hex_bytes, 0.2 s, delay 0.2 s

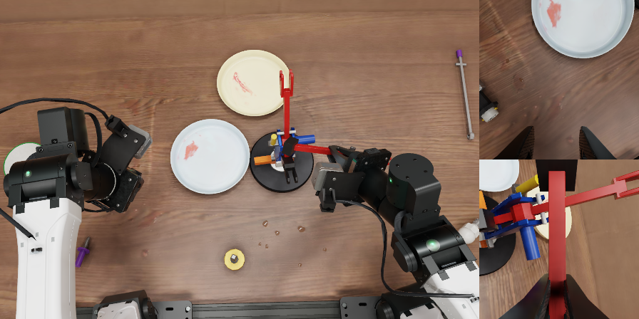R 161 701 252, -47 47 75, 16 -78 60, 10. L -205 707 202, 21 94 28, 87 -5 -49, 31. Camera 917, -1 95 32, 100 1 0

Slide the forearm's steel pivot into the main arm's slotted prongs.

A006E083879B9125C2FFF97BA1D86868970EA518D1
